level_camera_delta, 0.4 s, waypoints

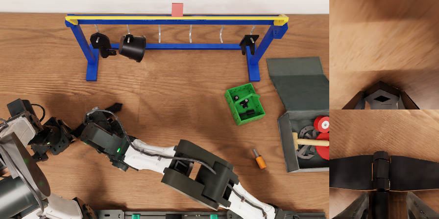R -207 880 253, -43 69 58, 79 -1 61, 38. L -304 884 221, 29 93 21, -59 0 81, 31. Camera 898, 0 94 34, 100 0 0

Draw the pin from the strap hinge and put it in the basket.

R497501495498497500489 L503503496500499500469
